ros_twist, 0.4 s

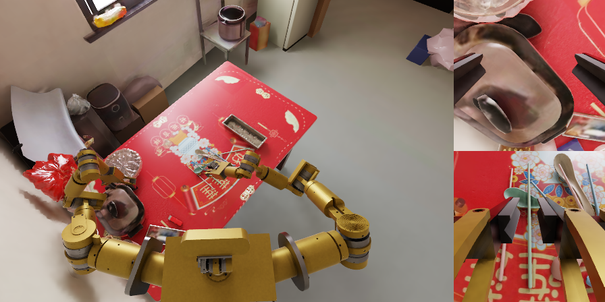R 463 75 89, 43 49 -76, 75 -66 0, 21. L 353 491 124, 3 0 -100, 0 -100 0, 91. Camera -86 -33 1300, 48 0 -88, -3 -100 -1

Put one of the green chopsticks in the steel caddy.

right_twist: {linear: {x: 0.004, y: 0.005, z: -0.032}, angular: {x: 0.00, y: 0.00, z: 0.00}}
right_gripper: {position: 0.023}
left_twist: {linear: {x: 0.000, y: 0.000, z: 0.000}, angular: {x: 0.00, y: 0.00, z: 0.00}}
left_gripper: {position: 0.091}
